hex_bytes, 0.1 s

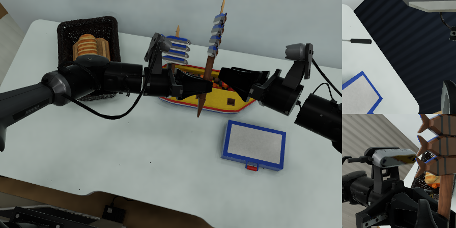R 114 443 255, -80 23 56, 53 72 45, 45. L 68 487 255, 98 19 3, 16 -76 -63, 14. Camera 823, 0 93 37, 100 0 0

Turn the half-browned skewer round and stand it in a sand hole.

8008008008037FD7FB89C7FC8047FF7FC7F6805FFF
